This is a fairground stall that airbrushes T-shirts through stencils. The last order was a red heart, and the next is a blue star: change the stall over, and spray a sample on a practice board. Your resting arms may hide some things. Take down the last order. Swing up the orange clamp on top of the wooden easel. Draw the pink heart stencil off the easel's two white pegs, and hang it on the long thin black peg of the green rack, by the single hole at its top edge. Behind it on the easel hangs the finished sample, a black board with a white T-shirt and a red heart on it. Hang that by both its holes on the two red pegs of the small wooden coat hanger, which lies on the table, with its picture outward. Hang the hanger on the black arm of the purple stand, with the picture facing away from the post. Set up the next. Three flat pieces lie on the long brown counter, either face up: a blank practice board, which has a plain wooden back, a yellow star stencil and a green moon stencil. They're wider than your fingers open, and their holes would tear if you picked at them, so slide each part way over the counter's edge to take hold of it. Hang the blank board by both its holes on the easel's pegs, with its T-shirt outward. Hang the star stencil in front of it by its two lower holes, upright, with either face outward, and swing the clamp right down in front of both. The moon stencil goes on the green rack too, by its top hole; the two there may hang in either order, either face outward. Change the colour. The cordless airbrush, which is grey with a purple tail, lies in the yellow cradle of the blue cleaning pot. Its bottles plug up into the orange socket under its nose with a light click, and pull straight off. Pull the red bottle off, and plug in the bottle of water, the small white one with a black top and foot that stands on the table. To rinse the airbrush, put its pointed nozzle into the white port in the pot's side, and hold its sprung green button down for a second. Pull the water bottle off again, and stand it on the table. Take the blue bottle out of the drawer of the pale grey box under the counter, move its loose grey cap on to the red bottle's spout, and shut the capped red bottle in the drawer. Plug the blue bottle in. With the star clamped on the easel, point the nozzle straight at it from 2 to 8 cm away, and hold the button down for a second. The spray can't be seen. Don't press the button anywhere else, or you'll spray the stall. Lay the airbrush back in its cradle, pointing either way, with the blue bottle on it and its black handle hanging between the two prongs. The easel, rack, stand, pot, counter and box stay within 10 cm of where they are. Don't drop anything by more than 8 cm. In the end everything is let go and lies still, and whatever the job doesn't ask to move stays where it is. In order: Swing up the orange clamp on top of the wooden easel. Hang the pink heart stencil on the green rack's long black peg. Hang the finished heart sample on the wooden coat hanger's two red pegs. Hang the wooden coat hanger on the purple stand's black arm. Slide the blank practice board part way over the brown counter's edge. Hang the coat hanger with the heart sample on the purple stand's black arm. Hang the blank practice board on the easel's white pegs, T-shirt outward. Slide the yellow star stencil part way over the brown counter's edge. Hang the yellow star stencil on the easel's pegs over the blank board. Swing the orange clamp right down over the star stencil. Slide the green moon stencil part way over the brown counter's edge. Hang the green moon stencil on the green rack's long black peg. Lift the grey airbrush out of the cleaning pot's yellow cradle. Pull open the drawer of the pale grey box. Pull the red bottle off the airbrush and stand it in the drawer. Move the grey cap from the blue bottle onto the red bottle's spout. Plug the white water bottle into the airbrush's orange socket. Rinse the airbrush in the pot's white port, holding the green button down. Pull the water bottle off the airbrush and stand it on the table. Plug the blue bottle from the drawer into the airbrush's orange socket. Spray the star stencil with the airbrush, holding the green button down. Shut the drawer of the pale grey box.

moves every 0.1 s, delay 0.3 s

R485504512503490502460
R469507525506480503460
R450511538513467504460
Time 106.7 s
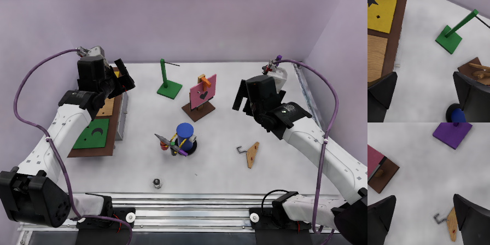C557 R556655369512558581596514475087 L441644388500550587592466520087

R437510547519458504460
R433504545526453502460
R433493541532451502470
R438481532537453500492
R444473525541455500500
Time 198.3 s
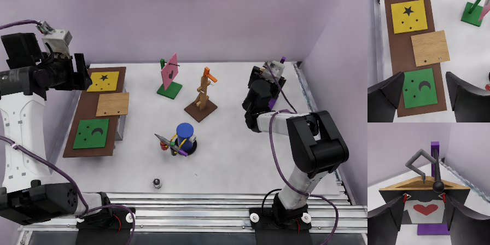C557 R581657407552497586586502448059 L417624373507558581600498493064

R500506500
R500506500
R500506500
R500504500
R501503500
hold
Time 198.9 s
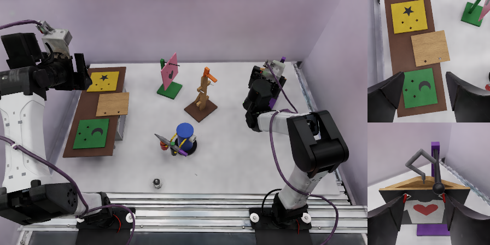C557 R581657407551498586586501449059 L417624373507558581600498493064

hold
hold
hold
hold
R502496496503501501490
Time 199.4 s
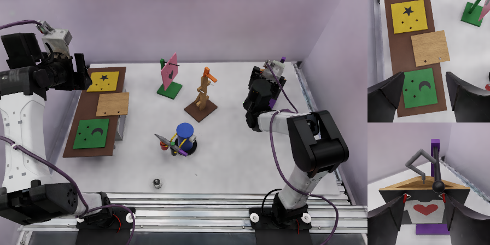C557 R582658407551499586586501449059 L417624373507558581600498493064

R505492492505501501490
R506493491505501501490
R508495490504501501490
R508496491504500501490
R507495492504500501490
R505497493503500501490
R504498495503500501490
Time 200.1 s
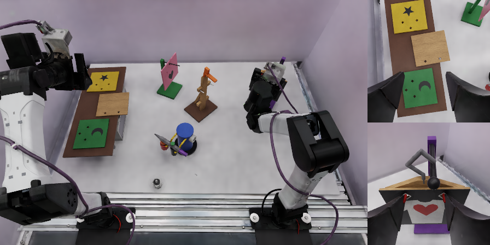C557 R583660406552499586586501448059 L417624373507558581600498493064

R503499496
R503500496
R503500496
R502500497
R502502498
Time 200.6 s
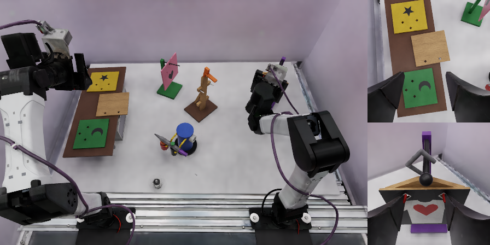C557 R585661406552499585585501448059 L417624373507558581600498493064

R502505498501500500490
R501507498
R501508498499500499490
R501506498
R501503497
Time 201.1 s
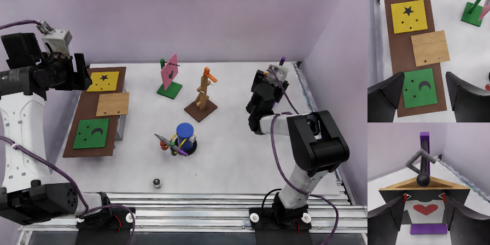C557 R585662406552499585585502448059 L417624373507558581600498493064

R501502497
R501502497
R501502497
R501502497
R500502497
R500501498
hold
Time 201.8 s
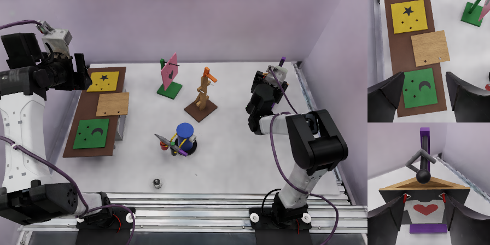C557 R585663406552499585585501448059 L417624373507558581600498493064

hold
hold
R500500500500500500519
R500500500500500500519
R500500500500500500518
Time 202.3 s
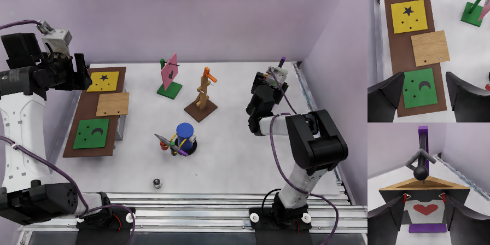C557 R585663405552499585585501448059 L417624373507558581600498493064

hold
R500502500
R500502500
R500502500
R497497492500501500500
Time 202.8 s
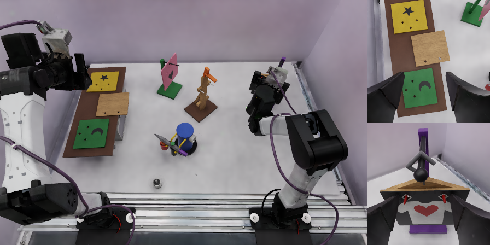C557 R585663405552498585585502448077 L417624373507558581600498493064

R494491485501503499500
R491492478501503499500
R489488475502503499500
R485484473503502500486
R485483473504502500486
R474474487504495497490
R462466502503489493500
R451449512504483490500
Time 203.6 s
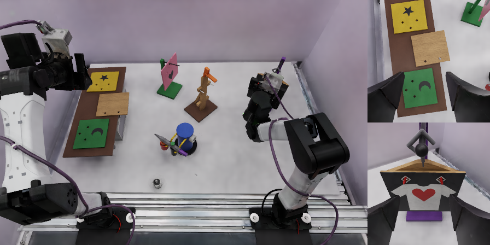C557 R582666399552500585585497448069 L417624373507558581600498493064

R443434518507480487500
R440421518509479485500
R441416515510479483500
R440423514509480480500
R439430513507480477500
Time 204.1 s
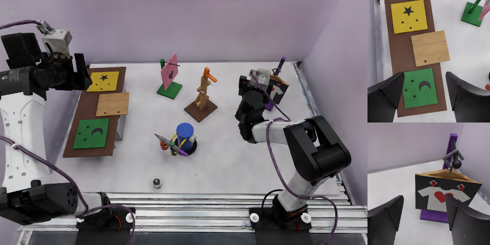C557 R568656401539494592591489460064 L417624373507558581600498493064

R433435510507479473500
R428439508506478470500
R420451506505477465500
R413462505504477461500
R408486505502477456500
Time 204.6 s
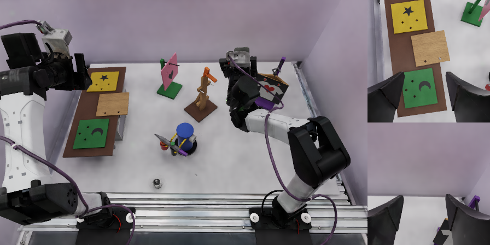C557 R547630407514477596594471480064 L417624373507558581600498493064

R405504505501477453500
R407521503500477453500
R410529501500477454500
R413535496502477456500
R416537492503476458500
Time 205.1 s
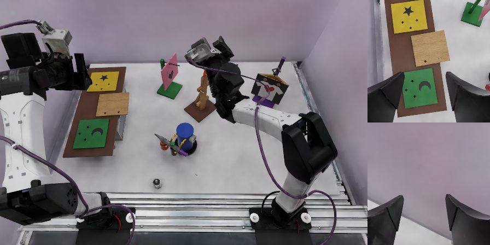C557 R517619410476475594575433501064 L417624373507558581600498493064

R419541487504475461500
R421544484504474463500
R425546479505473465500
R427548475505473467500
R431550469506472470500
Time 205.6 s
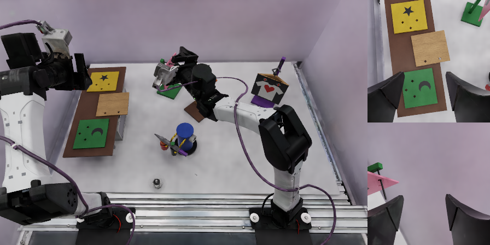C557 R487635410443496582529406516064 L417624373507558581600498493064

R433550466506471472500
R436552461505470474500
R439552460505470476500
R447548459503473480500
R453545460501476484500
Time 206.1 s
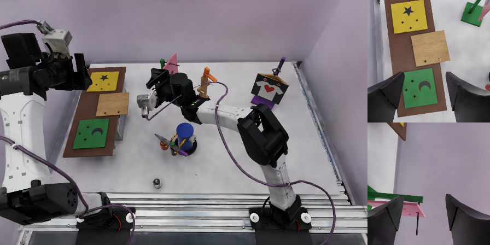C557 R463657403423520561486402515064 L417624373507558581600498493064

R464532469499482490500
R472518479499488494500
R479504492500494499500
R483495500
R484498501
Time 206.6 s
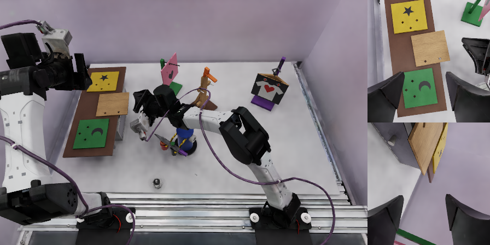C557 R447676392416538538462408506064 L417624373507558581600498493064

R486505500499499500500
R489506497
R491503496
R492497495
R492492495
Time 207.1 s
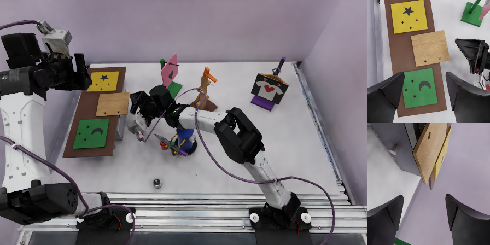C557 R443679393415538537461408505064 L417624373507558581600498493064

R492492495
R493493494
R493494495
R495497496
R498499498
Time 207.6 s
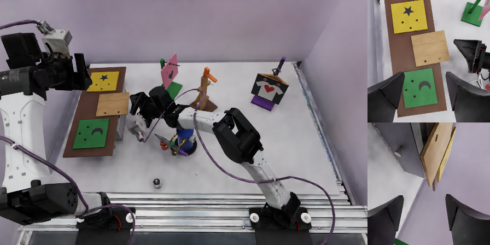C557 R442680393415539536460408505064 L417624373507558581600498493064

hold
R502503501
R502502501
R502502501
R502502501
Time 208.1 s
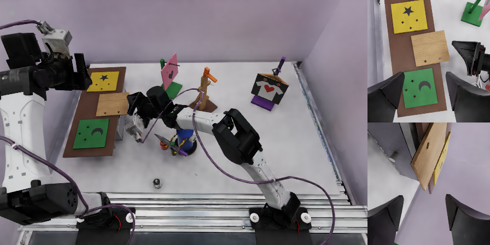C557 R440679392415538535461408504064 L417624373507558581600498493064

R502501501
R502502501
R501501501
R501502501
R501501501
R501501501
R501502501
R501501501
R501501501
R501501501
R501501501
R499502502
R497504502
R495504503
R493502504
R492497505
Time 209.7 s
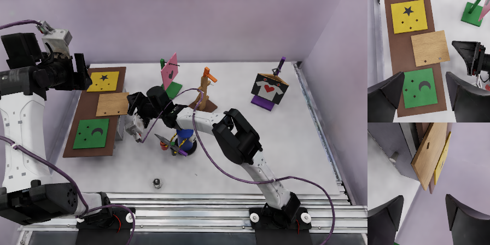C557 R440679392415539535461408505064 L417624373507558581600498493064

R491492505
R491491504
R490493503
R490496502
R490497502
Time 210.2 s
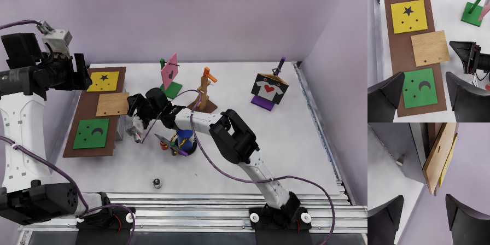C557 R439683393415540535460409506064 L417624373507558581600498493064

R490497501
R489496500
R489495499
R488495499
R488495498
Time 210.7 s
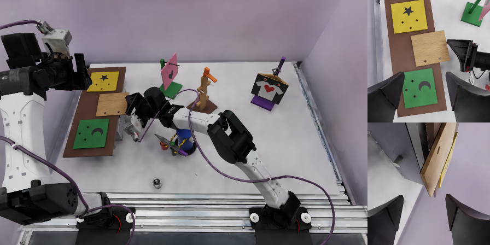C557 R437683395415539536460409506064 L417624373507558581600498493064

R488495497
R488496496
R488496496
R487496496
R488496496
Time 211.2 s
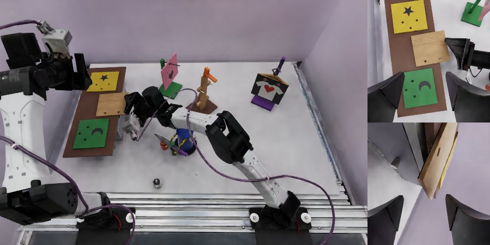C557 R435684396415539536460408506064 L417624373507558581600498493064

R488495496
R488495496
R489493496
R491493495
R493493495
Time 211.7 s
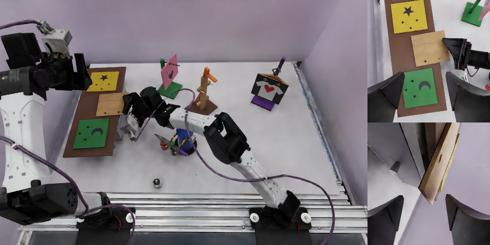C557 R433685397415539536460409506064 L417624373507558581600498493064

R493493495
R493493495
R493492495
R494494495500499501460
R496497496500499501460
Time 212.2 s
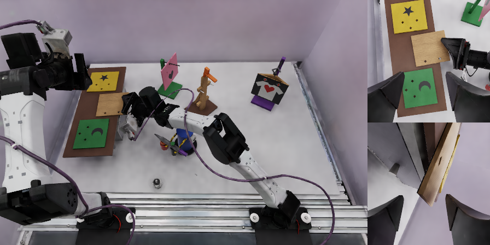C557 R433685397415540536460409506064 L417624373507558581600498493064

R498494498500500500460
R499490500500500500474
R499487501500500500478
R499489501499500499489
R502499499497500497492
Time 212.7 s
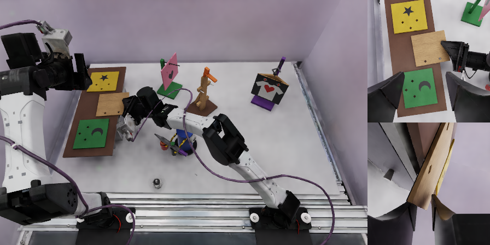C557 R430683396415538535461408505017 L417624373507558581600498493064

R503504499496500495493
R504507499495501495495
R504506500496501495495
R503505500496501495495
R503504500497500496495
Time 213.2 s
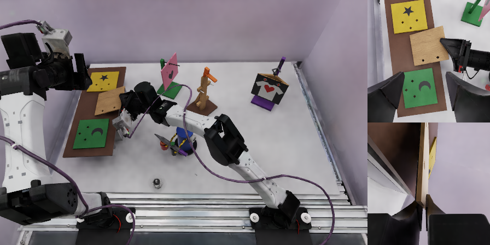C557 R428674396413534536464407502005 L417624373507558581600498493064

R502503500497500496495
R502501500498500497495
R501499500498500497495
R501498500
R501495500
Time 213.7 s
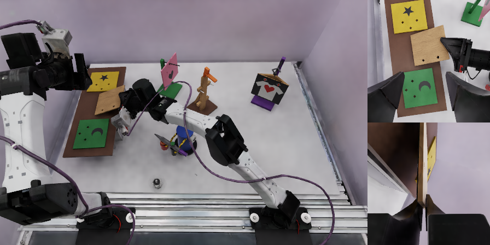C557 R428672396414537535462408504005 L417624373507558581600498493064

R501492500
R500488500
R500485501501500501495
R500486501
R500491501
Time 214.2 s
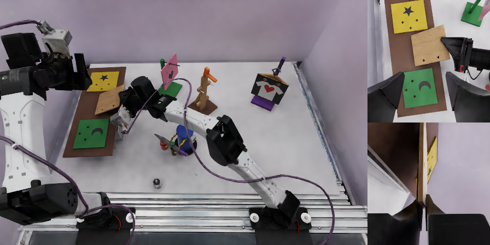C557 R429671396415540535460409506005 L417624373507558581600498493064

R500493501
R500491501
R500491501
R500492501
R500492501
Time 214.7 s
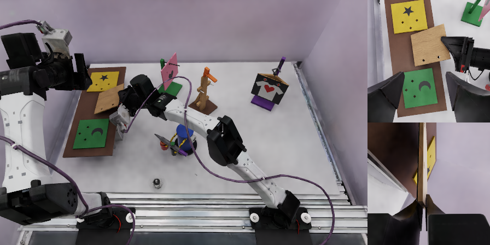C557 R429670396415540534459409506005 L417624373507558581600498493064

R500493501
R500492501
R500493501
R500493501
R500493501
R500494501
R500495501
R500496501
R500497500
R500497500
R501497500
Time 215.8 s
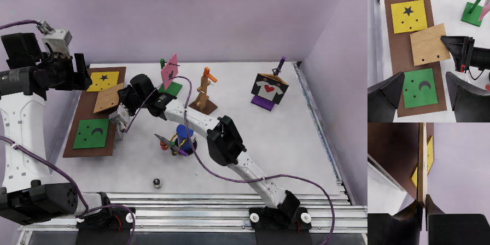C557 R428669396415539535460408506005 L417624373507558581600498493064

R501497500
R500497500
R501497500
R501497500
R501498500
R500497500
R500498500
R501494500
R501491499499500499495
R504470498500499502495 L511501496503509504474
R506449498501497504495 L521501493506518508474
R513461498496496503495 L534500482510528514481
R520474497491495500495 L543494473514535519500
R534489494482494498495 L547491467518539523500
R547501495475494496495 L547491465520540524500
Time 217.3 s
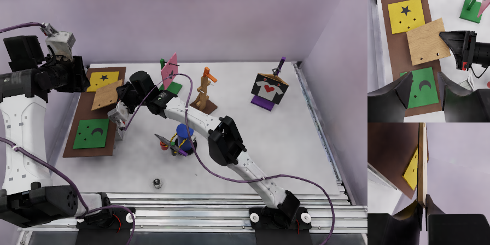C557 R428662396414537535462407504005 L420626371511558581599501486039

R554505491472494497495 L544497465521540525500
R555499486472495499495 L542502466521539525500
R550487475474494502495 L540506467522539524500
R544475466476493506495 L540506466524538524500
R546468455475492508495 L537507469524535521500
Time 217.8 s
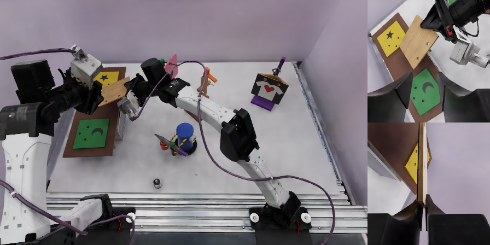C557 R441657394412542524462410518005 L436625356534548581580531449039

R549466448473491508495 L535508471524533520500
R551465444473491509495 L525508483519524515500
R553466445473491509495 L517508494515515512500
R553476445474493507495 L514510509507507507500
R550483447475493506495 L514512516502502503500
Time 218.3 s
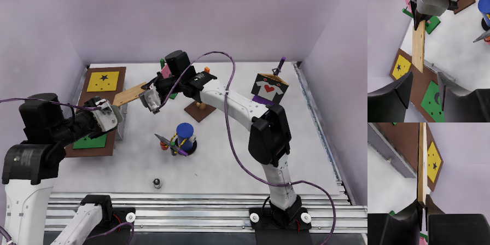C557 R459647381409541508465415540005 L448629341556537574542564436039

R537492459479496504495 L512508517501500502500
R526497471483497502495 L510507516500499501500
R513504485488498500495 L505507513
R506512493490498498495 L501505509499497500500
R503516498491499498495 L499505507498497500500
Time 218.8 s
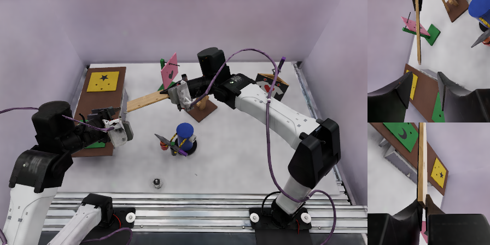C557 R478634362405532496472422555005 L454631340563535570529573438039

R503517499492499497495 L499505506498497499500
R503517499492499497495 L500505505498498499500
R503514499493499498495 L500505505498498499500
R503514499493499498495 L500506504
R502514499494499497495 L500505503
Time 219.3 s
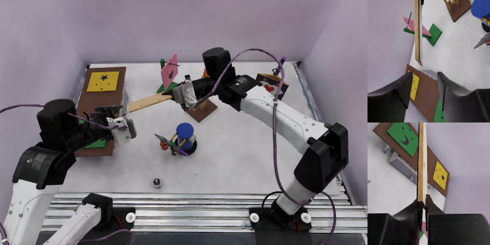C557 R479632360405530494473423558005 L455631342562535571528574439039

R500510499496499498495 L500503502
R499508499497499498495
R498506501
R498506502
R498504502
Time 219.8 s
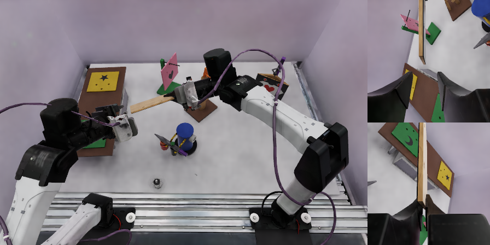C557 R480634359405530492471426561005 L455633343561536571530572438039

R499500502
R500495501
R500494501
R500494501
R500494501
